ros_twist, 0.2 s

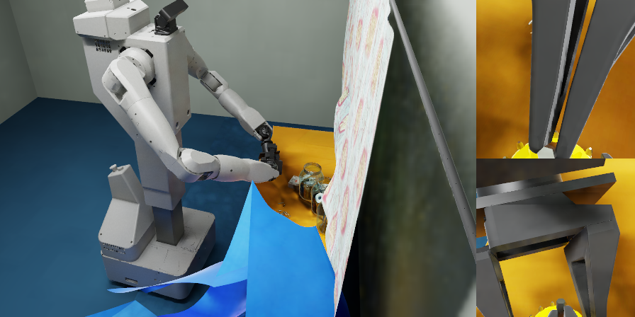R 523 152 124, -16 89 -42, 98 18 0, 3. L 521 163 75, 40 -77 -51, -89 -46 0, 45. Base. Camera 886 -1493 1303, -26 78 -56, 95 31 0

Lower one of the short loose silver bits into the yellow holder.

right_twist: {linear: {x: -0.011, y: 0.042, z: -0.011}, angular: {x: 0.00, y: 0.00, z: 0.00}}
right_gripper: {position: 0.000}
left_twist: {linear: {x: 0.000, y: 0.000, z: 0.000}, angular: {x: 0.00, y: 0.00, z: 0.00}}
left_gripper: {position: 0.035}
cmd_vel: {linear: {x: 0.000, y: 0.000}, angular: {z: 0.00}}
